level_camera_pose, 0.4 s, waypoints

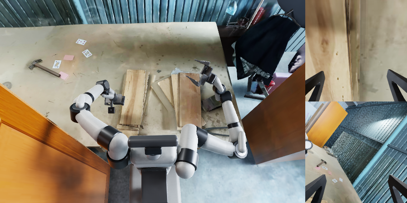R 194 792 607, -89 -34 30, 45 -61 65, 89. L -268 1176 593, 8 100 1, -100 8 5, 89. Camera 1292, -1 89 46, 100 2 0
R548698402411466530545439565089 L433794398508600501400508505089

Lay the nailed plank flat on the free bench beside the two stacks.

R550708421430449550560497580089 L433794398509600500400508505089
